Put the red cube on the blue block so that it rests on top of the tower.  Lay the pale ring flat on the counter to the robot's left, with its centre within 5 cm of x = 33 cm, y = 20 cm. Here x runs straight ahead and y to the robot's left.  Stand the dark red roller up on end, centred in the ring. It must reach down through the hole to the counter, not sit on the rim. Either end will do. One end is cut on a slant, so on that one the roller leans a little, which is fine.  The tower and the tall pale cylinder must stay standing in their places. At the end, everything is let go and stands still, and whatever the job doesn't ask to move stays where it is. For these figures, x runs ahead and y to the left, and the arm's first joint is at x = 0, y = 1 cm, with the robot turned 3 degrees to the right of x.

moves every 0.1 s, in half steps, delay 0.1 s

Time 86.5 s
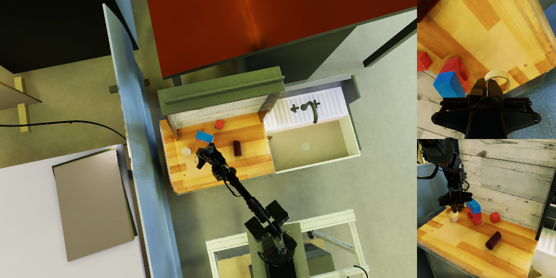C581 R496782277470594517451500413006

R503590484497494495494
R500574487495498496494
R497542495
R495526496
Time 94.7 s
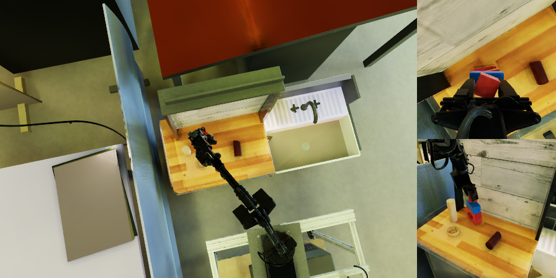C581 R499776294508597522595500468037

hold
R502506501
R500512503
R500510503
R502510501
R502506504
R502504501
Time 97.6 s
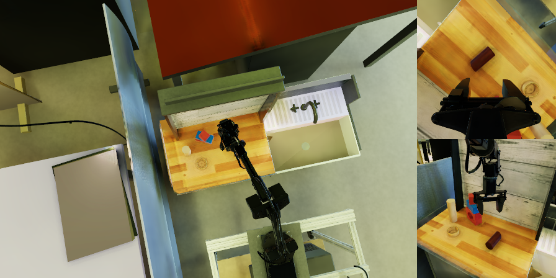C581 R522779289510599486436495423049

R537542500486590488500
R533550499484580488500
R527556497484568488500
R516544500490546494500
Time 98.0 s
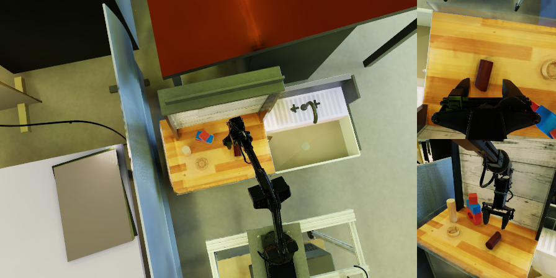C581 R528788288507596472404499473049

R510532503494526498500
R505514504497514500500
R505504504499506502500
R502498504
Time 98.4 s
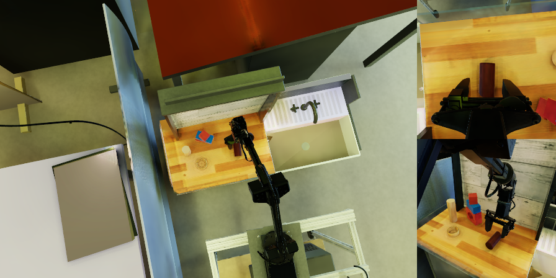C581 R529794287506594467401502488049

R502498504
hold
R505498504
hold
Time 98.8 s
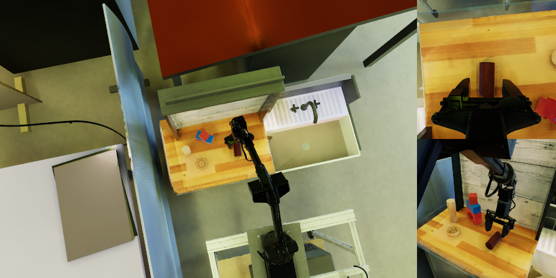C581 R529794288505594467401501488049

hold
hold
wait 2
R498514496
R498526493499502502500
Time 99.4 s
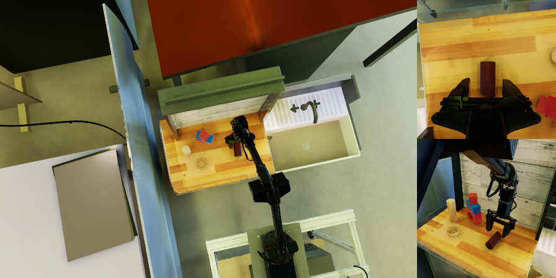C581 R529794288504595468401501489049

R499534492
R501536493497498500500
R500528494
R501518496
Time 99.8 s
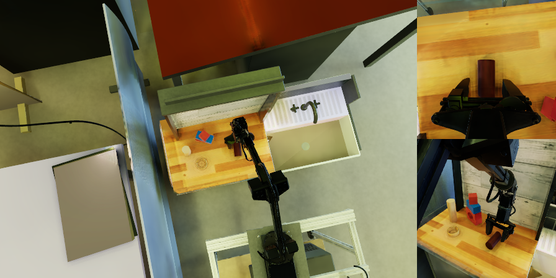C581 R529799288503595468400500490049

R500508497499500502466
R500504497500498500466
R501502498500498500479
R501502498500498500489
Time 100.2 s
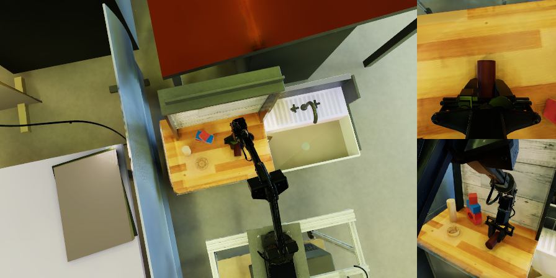C581 R529801288503594467400500491027

R501502498500498500489
R501502498500498500489
R503484484502502483490
R505468470505504467490
R494456458521506442490
R471446454537502423490
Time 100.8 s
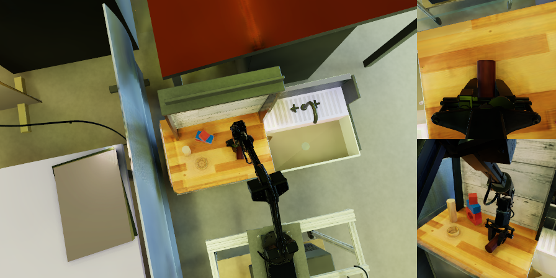C581 R531800285510594466401509496027

R446446459556494429490
R436456464569486438490
R434460470582480454490
R433462474588476468490
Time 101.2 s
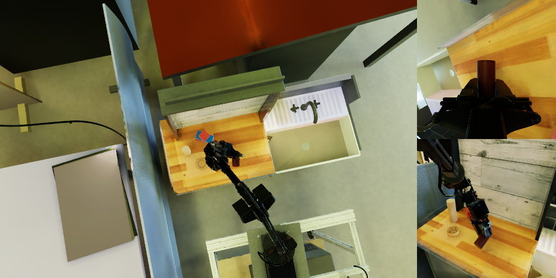C581 R526791277560580505421559518027

R430464474590468488490
R426466476588462502490
R422466478582458521490
R415470479579454534490
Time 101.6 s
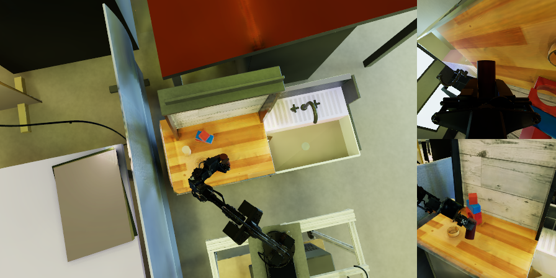C581 R515785274560553560420544540027

R417486486562460538490
R420506495547464538490
R438520499526474528490
R459536496510484513490
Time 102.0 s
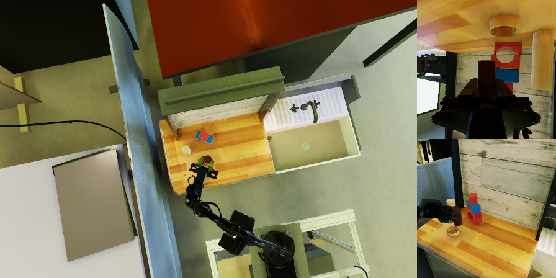C581 R500783274530533590405504530027

R470532495503490508490
R477524493502492504490
R481510494503494503490
R485500495503494503490
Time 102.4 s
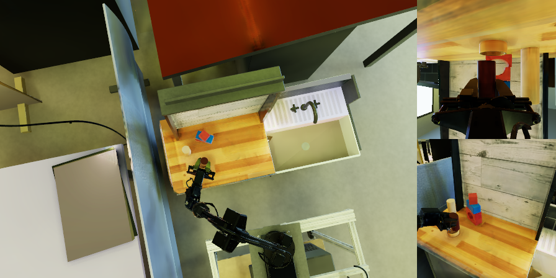C581 R497789273525533591404501526027

R486496498502494504490
R489494498
R489496498
R489496498
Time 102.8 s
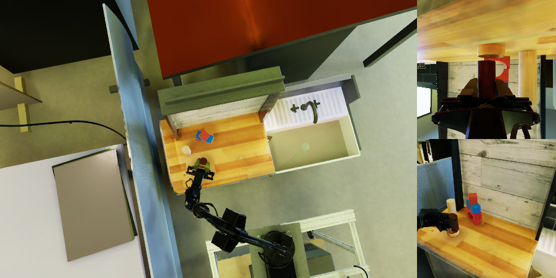C581 R497790273524533591403501525027

R491496498
R494496498
hold
hold
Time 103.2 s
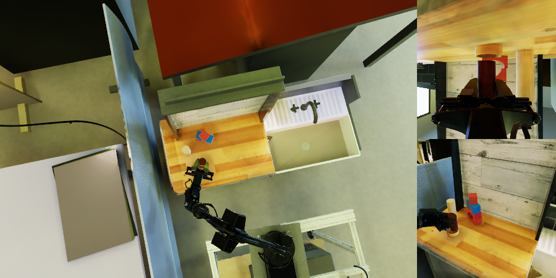C581 R496789273523533592403500524027

hold
R497502497
R495504496
R493504496500498500490
R494504498
R498510499
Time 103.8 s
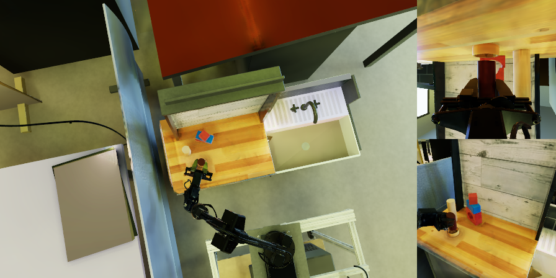C581 R495789272521532592403500523027

R500518500
R500520500
R500520500
R500514500
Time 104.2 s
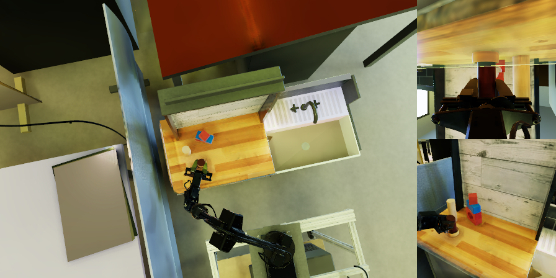C581 R495792272521533592403499523027

R500512500
R500508500
hold
hold
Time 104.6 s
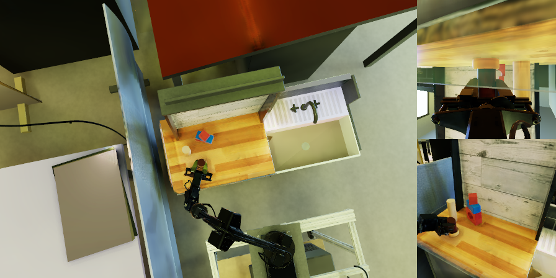C581 R495794272521533592403500523027

hold
R500500500500500500519
R500500500500500500519
R500500500500500500514
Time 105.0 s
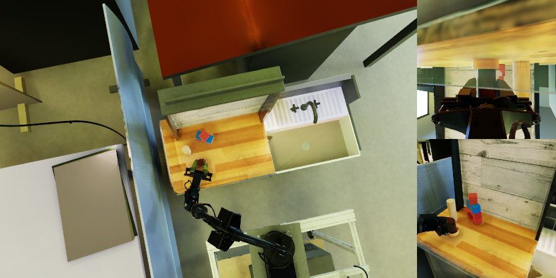C581 R495794272521533592403500523037

hold
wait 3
R501482490500502497500
R504466480
R499444473
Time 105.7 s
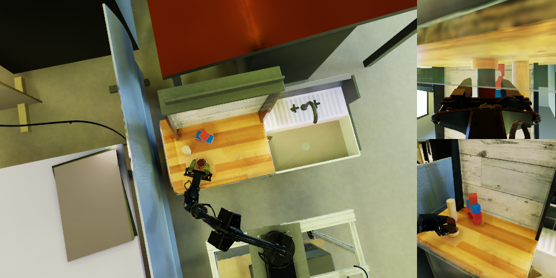C581 R494793272520532592402500522045

R497426473
R497432479
R500442484
R502464489
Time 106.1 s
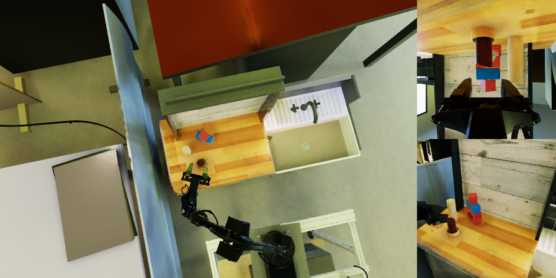C581 R493781268520532593402500521045

R504476493
R504490495
R505496497
R505498497
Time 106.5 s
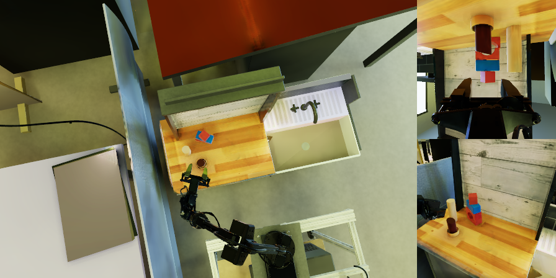C581 R492777267519531593402499521045

R505500497
R505500497
R505500497
R504498498
hold
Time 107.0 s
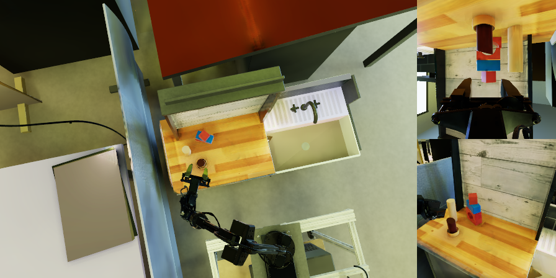C581 R493776267520532593402500522045

hold
hold
hold
hold
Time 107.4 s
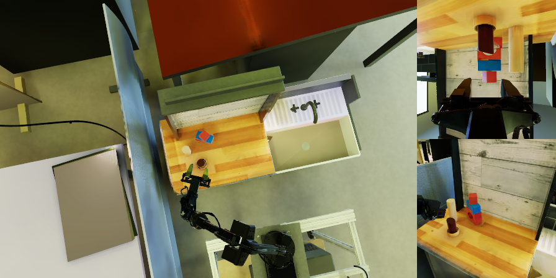C581 R493776266521532593402500522045

hold
hold
hold
hold
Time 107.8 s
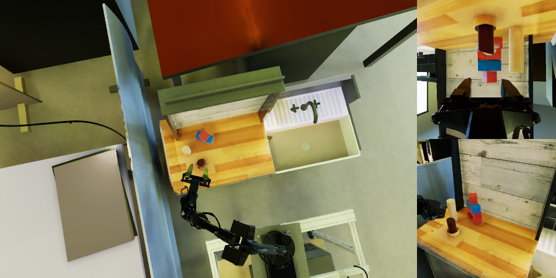C581 R493776266521532593402500522045

hold
hold
hold
hold
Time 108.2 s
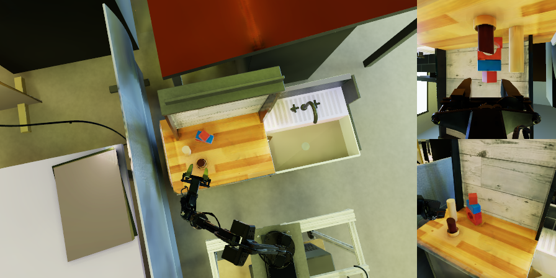C581 R493776266521532593402500522045

done
